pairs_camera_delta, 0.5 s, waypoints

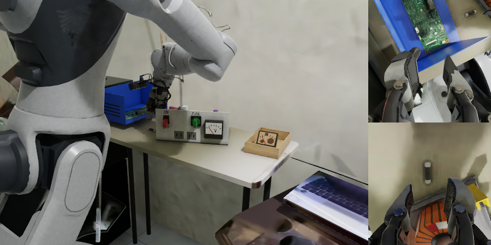R -120 -23 1263, -26 83 49, 61 -26 75, 42. L -330 -178 1299, 59 70 40, 49 8 -87, 27. Camera 445, 0 -95 -32

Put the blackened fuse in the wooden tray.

R: position x=-17 y=+43 z=+23 rotation rx=-1.4 ry=+1.0 rz=-1.4 grip=-15 | L: position x=+0 y=+0 z=+0 rotation rx=+0.0 ry=+0.0 rz=+0.0 grip=+2
